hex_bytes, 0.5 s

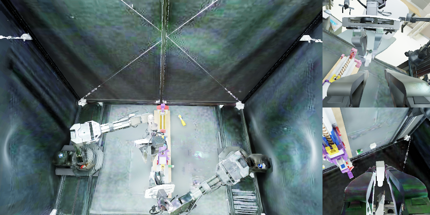R -23 980 94, -42 63 65, -89 -42 -17, 11. L -42 930 169, -1 51 -86, -87 -43 -24, 28. Camera 1216, 2 89 45, 100 -2 0

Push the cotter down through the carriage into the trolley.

7ED8767FD7A87F57A8FFF800800800800800800861
